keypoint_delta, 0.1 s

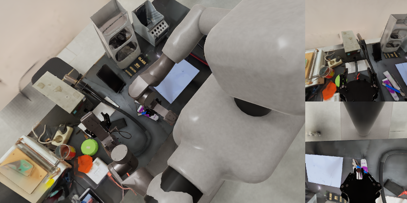R 14 1024 284, 23 97 3, -62 17 -77, 16. L -238 881 200, -53 56 64, 76 -2 65, 70. Camera 1112, 0 95 31, 100 0 0

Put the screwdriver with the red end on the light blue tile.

R518501522486505475504498500
